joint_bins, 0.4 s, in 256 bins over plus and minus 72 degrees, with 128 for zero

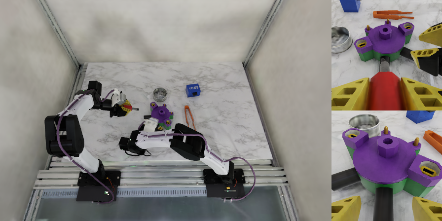R joints 76 133 96 -68 63 104, 246 38 67, 83 -34 -45, -36 -93 3, 53. L joints 3 94 62 -47 60 76, 312 168 150, 12 -87 -47, -99 -14 1, 30. Camera -171 -4 943, 51 -2 -86, -1 -100 1

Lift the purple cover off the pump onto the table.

113 112 125 139 103 91 163 128 128 128 128 128 128 0
